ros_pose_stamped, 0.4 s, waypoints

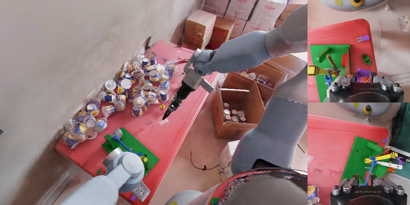R 351 -320 229, 23 60 -77, -24 80 56, 24. L 352 -15 159, 24 -4 -97, 15 99 -1, 29. Camera 149 61 906, 34 -50 -80, -82 -57 0
right_pose: {position: {x: 0.3508, y: -0.3201, z: 0.2285}, orientation: {x: -0.080, y: 0.936, z: 0.309, w: 0.147}}
right_gripper: {position: 0.0240}
left_pose: {position: {x: 0.3525, y: -0.0147, z: 0.1590}, orientation: {x: 0.073, y: 0.989, z: -0.012, w: 0.124}}
left_gripper: {position: 0.0290}

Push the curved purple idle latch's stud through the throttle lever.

right_pose: {position: {x: 0.3508, y: -0.3200, z: 0.2285}, orientation: {x: -0.079, y: 0.936, z: 0.309, w: 0.147}}
left_pose: {position: {x: 0.3507, y: -0.0298, z: 0.1424}, orientation: {x: 0.067, y: 0.990, z: -0.012, w: 0.122}}
left_gripper: {position: 0.0000}
